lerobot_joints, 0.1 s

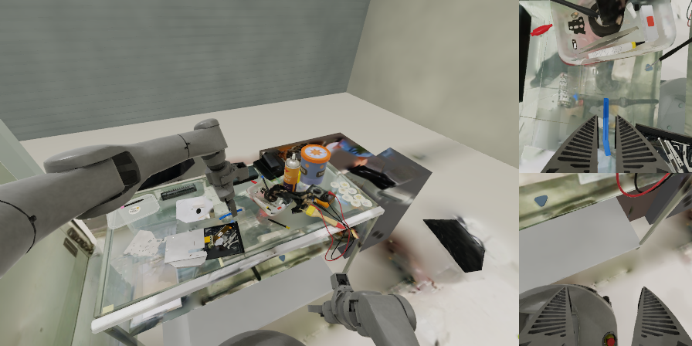R joints -75 0 0 -113 0 -69 0, 331 -226 -191, 33 0 -95, 0 -100 0, 119. L joints -15 24 77 -65 -14 64 -55, 602 127 16, 6 -12 -99, -87 -49 1, 29. Base. Camera 52 24 655, 78 0 -63, 0 -100 1
{"right_j1.pos": -74.6, "right_j2.pos": 0.4, "right_j3.pos": -0.3, "right_j4.pos": -112.6, "right_j5.pos": -0.2, "right_j6.pos": -68.9, "right_j7.pos": -0.2, "right_grip.pos": 99, "left_j1.pos": -15.5, "left_j2.pos": 24.0, "left_j3.pos": 76.9, "left_j4.pos": -64.7, "left_j5.pos": -13.9, "left_j6.pos": 64.0, "left_j7.pos": -55.3, "left_grip.pos": 24, "forward.pos": 0.0, "left.pos": 0.0, "turn_left.pos": 0.0}

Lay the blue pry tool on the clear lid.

{"right_j1.pos": -74.6, "right_j2.pos": 0.4, "right_j3.pos": -0.3, "right_j4.pos": -112.6, "right_j5.pos": -0.2, "right_j6.pos": -68.9, "right_j7.pos": -0.2, "right_grip.pos": 99, "left_j1.pos": -15.3, "left_j2.pos": 24.4, "left_j3.pos": 76.7, "left_j4.pos": -65.4, "left_j5.pos": -13.9, "left_j6.pos": 63.9, "left_j7.pos": -55.0, "left_grip.pos": 14, "forward.pos": 0.0, "left.pos": 0.0, "turn_left.pos": 0.0}
